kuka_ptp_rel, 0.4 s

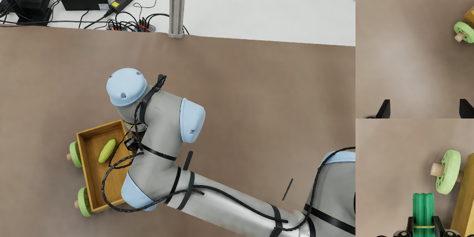R joints 31 -27 81 -109 111 210, 427 32 148, -9 -8 -99, -59 81 -1, 29. L joints -67 -92 -139 -63 -129 -10, 370 490 333, 0 0 -100, -39 -92 0, 87. Camera 227 -29 834, 39 -2 -92, 4 -100 4

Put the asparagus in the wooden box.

R: PTP_REL {A1 -5.01, A2 5.17, A3 -3.22, A4 0.00, A5 -1.28, A6 12.05}
R: GRIP(2.3)
L: GRIP(87.5)
